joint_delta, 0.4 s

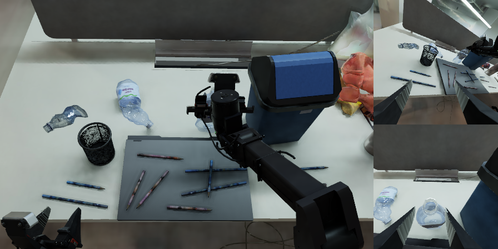R joints 25 120 91 5 19 11, 569 -75 174, 91 11 -40, 10 -99 -6, 56. L joints 1 3 1 -8 14 -20, 236 273 129, 96 -20 -18, -11 -91 40, 88. Camera -4 -2 856, 57 0 -82, 5 -100 3

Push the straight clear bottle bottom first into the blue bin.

R494533522520491496499
